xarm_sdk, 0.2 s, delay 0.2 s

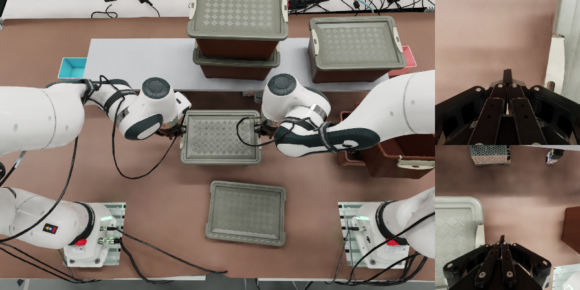R 306 -146 116, 0 -9 -100, -2 -100 9, 0. L 307 231 118, 0 9 -100, -2 -100 -9, 0. Camera -43 32 1036, 32 2 -95, 0 -100 -3
right.set_servo_cartesian([305.8, -146.1, 116.1, 175.1, 0.0, -1.4])
right.set_gripper_position(2)
left.set_servo_cartesian([307.3, 230.7, 118.2, -175.0, 0.2, -1.3])
left.set_gripper_position(3)

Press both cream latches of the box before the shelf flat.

right.set_servo_cartesian([304.3, -144.3, 119.3, 175.1, -0.1, -1.4])
right.set_gripper_position(4)
left.set_servo_cartesian([307.6, 224.9, 118.2, -175.1, 0.4, -1.1])
left.set_gripper_position(1)
